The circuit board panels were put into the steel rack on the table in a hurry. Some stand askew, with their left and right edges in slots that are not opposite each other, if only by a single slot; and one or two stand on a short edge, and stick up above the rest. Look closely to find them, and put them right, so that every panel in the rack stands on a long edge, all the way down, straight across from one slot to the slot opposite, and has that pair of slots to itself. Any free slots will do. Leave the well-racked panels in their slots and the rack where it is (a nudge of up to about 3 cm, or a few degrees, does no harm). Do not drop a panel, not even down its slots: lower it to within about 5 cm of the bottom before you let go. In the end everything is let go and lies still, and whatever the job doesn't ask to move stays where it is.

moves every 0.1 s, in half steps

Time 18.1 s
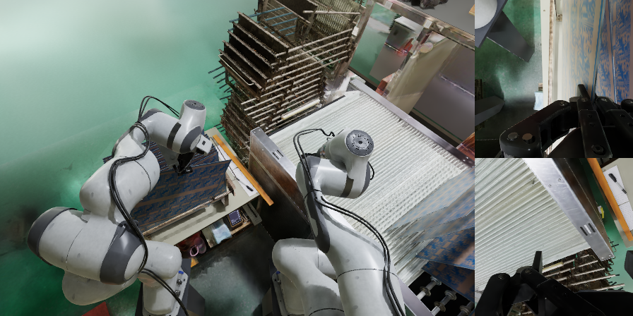C556 R576702385500589545400499500088e559654237 L441725383472595483449500586004e429629283

L460408463512504474497
L464408462513504476497
L470408464513504476497
L476408469513504476497
L486406479515504471497
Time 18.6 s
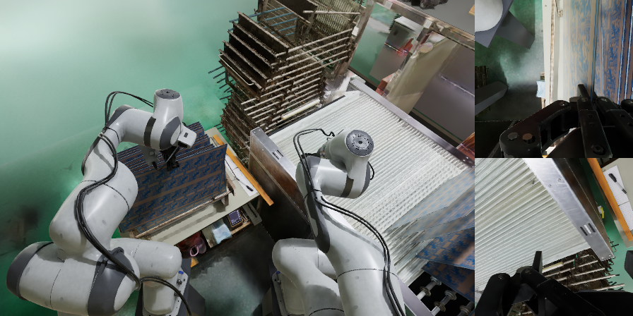C556 R576702385500589545400499500088e559654237 L435709379483598489449500586004e425632269

L493404487517506469497
L500406492518506466497
L503410495518506466497
L507424496517504469497
L507438496514504474497
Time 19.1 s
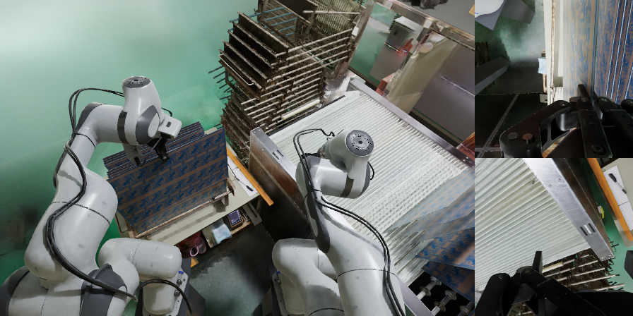C556 R576702385500589545400499500088e559654237 L434694378498600498449501586004e422636262

L508460498510504481497
L508476498507506488497
L508486498506506490497
L508490498506506490497
L508490498506506490497
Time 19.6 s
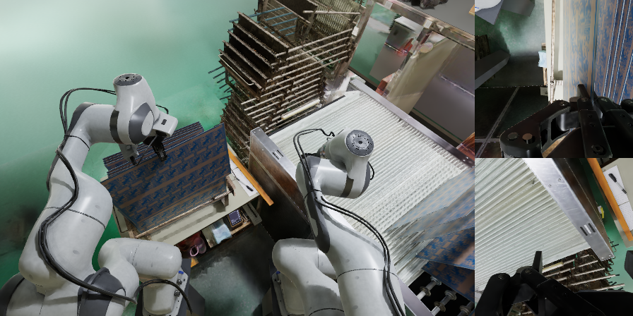C556 R576702385500589545400499500088e559654237 L434691378501600500450501586004e422636260

L508490498506504490497
L504490499504504493497
L502494500505502495497
hold
hold
